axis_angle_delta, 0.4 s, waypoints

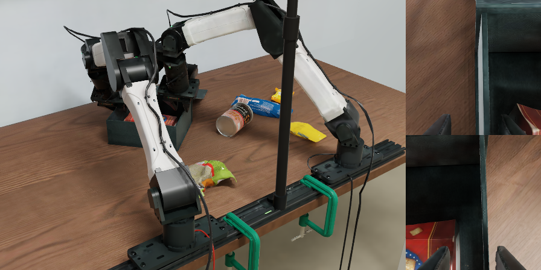R 417 -35 86, 30 -29 -91, -76 -65 -5, 29. L 565 85 63, 38 -43 -82, -75 -66 0, 30. Camera -642 653 696, 71 -51 -49, -59 -81 0

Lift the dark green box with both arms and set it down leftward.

right position: -0.3 -0.8 -2.9; rotation: -0.62 0.78 0.14 4.0; gripper: 2.9
left position: -0.1 -0.1 -0.7; rotation: 0.84 0.37 0.40 0.8; gripper: 2.9
